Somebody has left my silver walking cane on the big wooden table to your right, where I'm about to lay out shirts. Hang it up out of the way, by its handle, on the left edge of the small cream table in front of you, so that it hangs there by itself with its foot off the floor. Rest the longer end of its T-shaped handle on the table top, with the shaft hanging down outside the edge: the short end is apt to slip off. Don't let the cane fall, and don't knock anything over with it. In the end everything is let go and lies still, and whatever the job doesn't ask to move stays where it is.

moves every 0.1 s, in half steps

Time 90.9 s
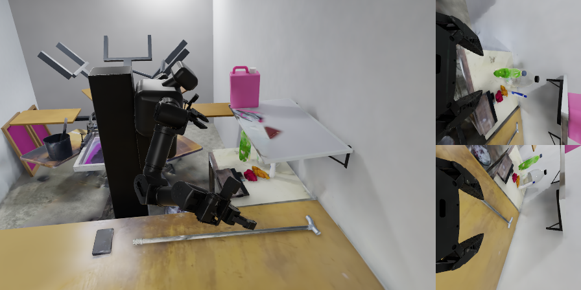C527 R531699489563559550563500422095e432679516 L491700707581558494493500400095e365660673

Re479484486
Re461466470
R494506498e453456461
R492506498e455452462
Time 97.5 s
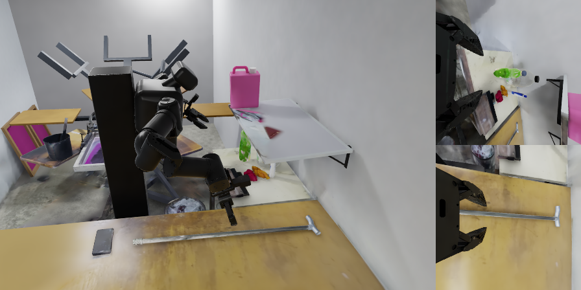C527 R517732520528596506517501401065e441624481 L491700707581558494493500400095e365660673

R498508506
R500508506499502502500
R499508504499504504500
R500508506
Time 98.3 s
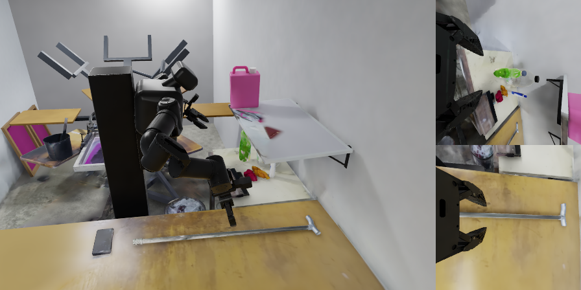C527 R516735522525597504513501401065e447624481 L491700707581558494493500400095e365660673

R498508506499502504500
R500508506499502504500
R501504502
hold
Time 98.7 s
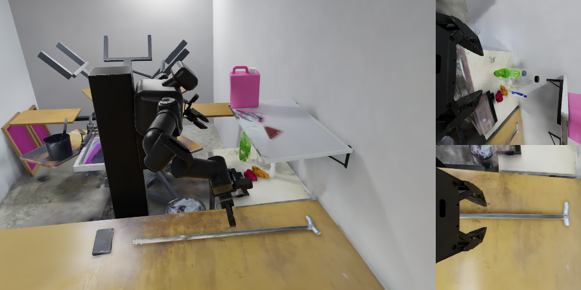C527 R516736522523597503512500401065e450624481 L491700707581558494493500400095e365660673

hold
hold
R499512502500500500489
R499526504500500500489
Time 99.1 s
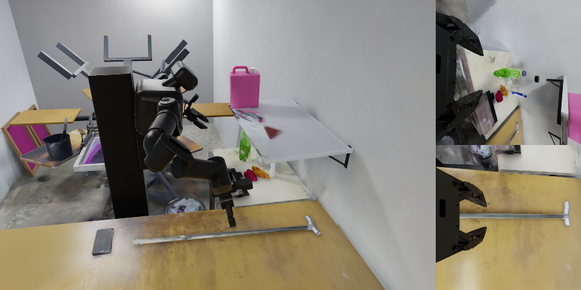C527 R517738522523597503511500401060e450624481 L491700707581558494493500400095e365660673

R496530505500498500491
R494530505
R493532502
R493532502
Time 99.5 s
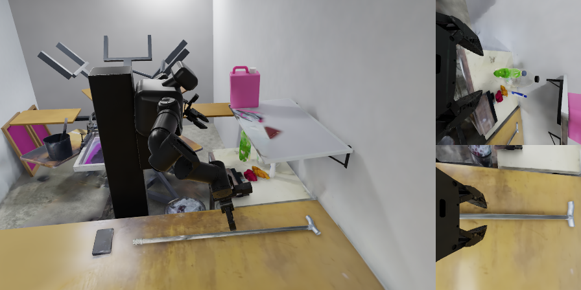C527 R517744523524597503512500401054e455624481 L491700707581558494493500400095e365660673

R493530502
R493530502499500502495
R496532501499500502495
R493532502
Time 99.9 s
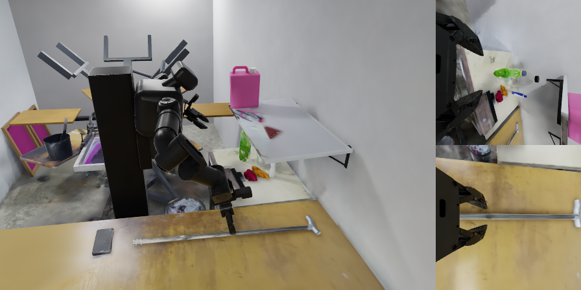C527 R517750523523597503511500401051e460624482 L491700707581558494493500400095e365660673

R494532500
R494520500499498502460
R494508500499498502460
R498502501499500502460
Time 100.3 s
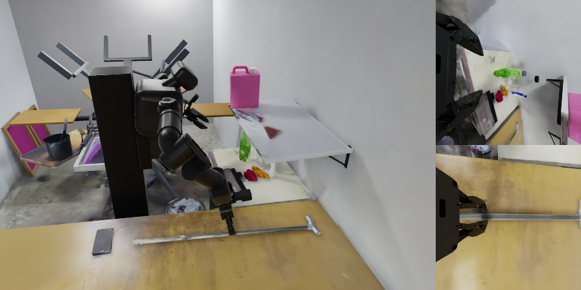C527 R516753523523597502512500401021e464624482 L491700707581558494493500400095e365660673

R496502501500500500476
R496502501500500500481
R496502501500500500481
R496502501500500500481
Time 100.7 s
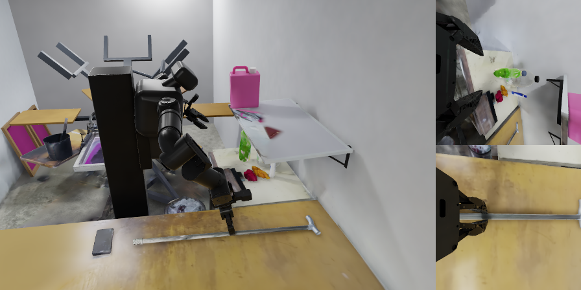C527 R516753523523597502511500401020e464624482 L491700707581558494493500400095e365660673

R492492506502496501490
R488484513503490503490
R494476521504490501490
R504472522505490497490
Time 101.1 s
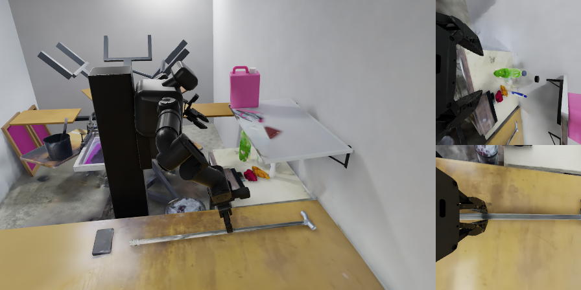C527 R513750526520598505518502402020e461624482 L491700707581558494493500400095e365660673

R503474520505492497490
R499474518503492497490
R500474521503490497490
R498474520504490499490
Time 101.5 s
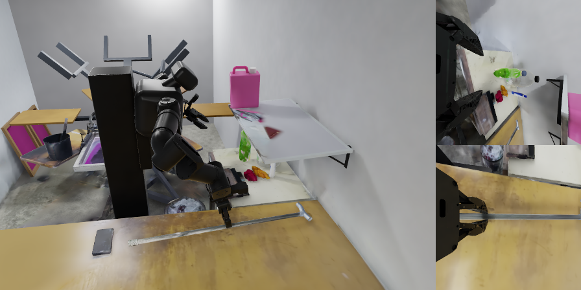C527 R511746529520598509524504403020e456624481 L491700707581558494493500400095e365660673

R500474521504490499490
R500472521505488497490
R498472520505488497490
R499478516503492497490
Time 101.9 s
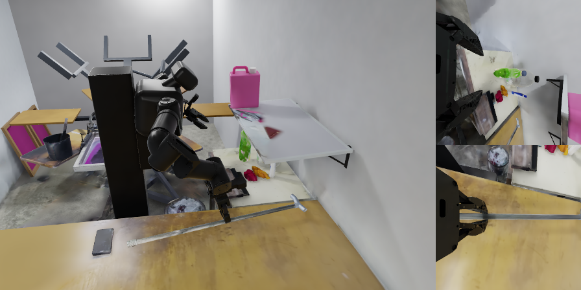C527 R509741533519597513532506405020e453624481 L491700707581558494493500400095e365660673

R501478517502492499490
R496476520504490499490
R498474522504488499490
R496476522504488499490
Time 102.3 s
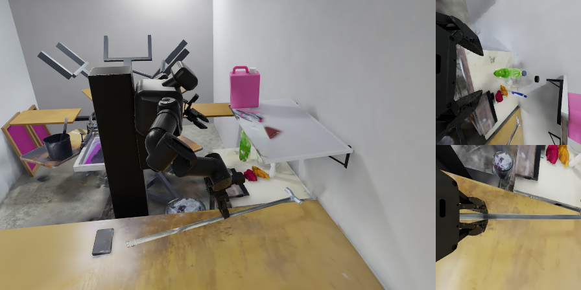C527 R507738536517597516539509408020e452623481 L491700707581558494493500400095e365660673

R498476522505488497490
R496476520505488497490
R497480516504492499490
R504488509
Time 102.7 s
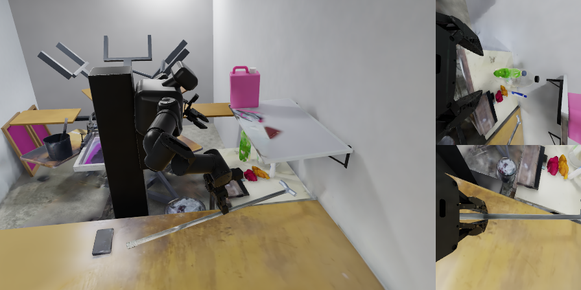C527 R506734539515597520545511411020e450623481 L491700707581558494493500400095e365660673

R507494504
R505494504
R505496504
R505496504
R503496503
R503496503
hold
